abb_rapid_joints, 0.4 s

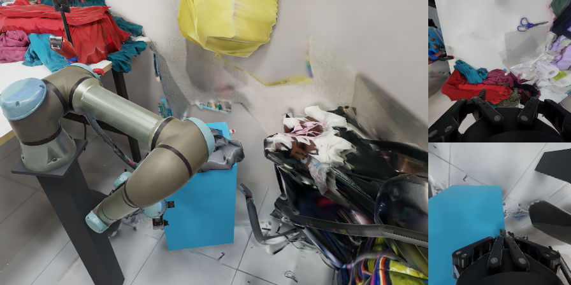R joints -24 8 123 -194 -61 -135, 185 -512 -437, 60 17 -78, -27 96 0, 0. L joints 72 -126 111 -103 -83 -14, 374 323 426, 48 -2 -88, 3 100 -1, 87. Camera -635 -864 652, 75 11 -65, 13 -99 -1
T_ROB_R: MoveAbsJ [-23.5,7.5,122.8,-194.1,-60.9,-135.4], vmax, fine, tool0;
T_ROB_R: g_MoveTo 0.2;
T_ROB_L: MoveAbsJ [72.1,-126.5,111.1,-103.1,-83.1,-14.1], vmax, fine, tool0;
T_ROB_L: g_MoveTo 87.3;

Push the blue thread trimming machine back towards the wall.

T_ROB_R: MoveAbsJ [-22.7,7.6,123.6,-194.7,-60.4,-135.3], vmax, fine, tool0;
T_ROB_R: g_MoveTo 0.0;
